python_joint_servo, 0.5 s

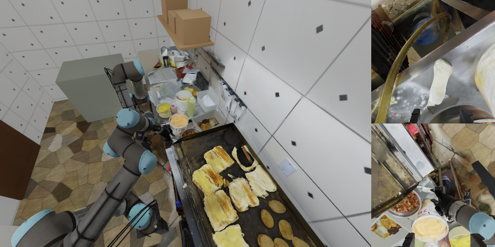R joints 126 -120 102 -99 -79 -19, 187 -146 550, 26 42 -87, -85 53 0, 65. L joints 6 -70 129 -160 -59 -46, 323 49 101, 53 -11 -84, 51 83 21, 49. Camera 203 -687 1232, 20 59 -78, 95 -32 0
right.servo_j([2.206, -2.103, 1.776, -1.731, -1.385, -0.327])
right.gripper.move(0.065)
left.servo_j([0.110, -1.217, 2.243, -2.799, -1.031, -0.796])
left.gripper.move(0.049)

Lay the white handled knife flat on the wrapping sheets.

left.servo_j([0.136, -1.152, 2.253, -2.891, -1.047, -0.772])
